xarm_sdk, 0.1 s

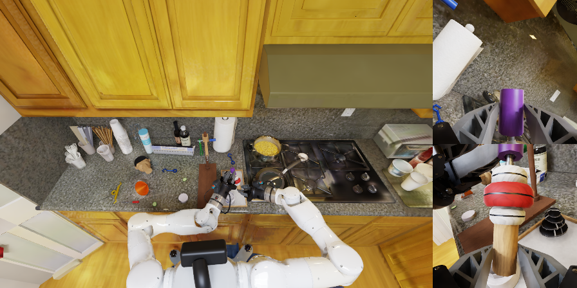R 449 -196 128, 47 79 -39, 77 -58 -26, 23. L 502 -157 218, 82 -54 16, -53 -66 53, 25. Camera -87 -37 1111, 67 -4 -74, -6 -100 -1
right.set_servo_cartesian([448.6, -196.0, 127.7, -146.0, -61.9, 22.2])
right.set_gripper_position(247)
left.set_servo_cartesian([502.2, -157.3, 217.6, 73.5, -56.2, 70.4])
left.set_gripper_position(277)

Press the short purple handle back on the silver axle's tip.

right.set_servo_cartesian([448.6, -196.2, 127.4, -145.9, -62.0, 22.1])
right.set_gripper_position(0)
left.set_servo_cartesian([497.9, -160.6, 210.4, 74.0, -56.0, 70.0])
left.set_gripper_position(0)
